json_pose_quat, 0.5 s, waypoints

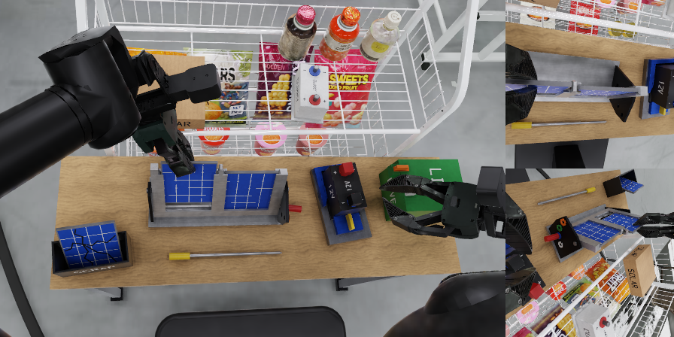R 329 -165 100, 32 72 -62, 91 -42 -1, 30. L 401 194 61, -24 -40 -88, -96 -4 28, 6. Camera 133 204 854, 31 -15 -94, -5 -99 14
{"right": {"position": [0.329, -0.165, 0.100], "rotation": [0.239, -0.760, -0.482, -0.365], "gripper": 0.030}, "left": {"position": [0.401, 0.194, 0.061], "rotation": [0.236, 0.721, -0.650, 0.047], "gripper": 0.006}}

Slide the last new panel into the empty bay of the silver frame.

{"left": {"position": [0.392, 0.195, 0.042], "rotation": [0.236, 0.721, -0.650, 0.044], "gripper": 0.000}}
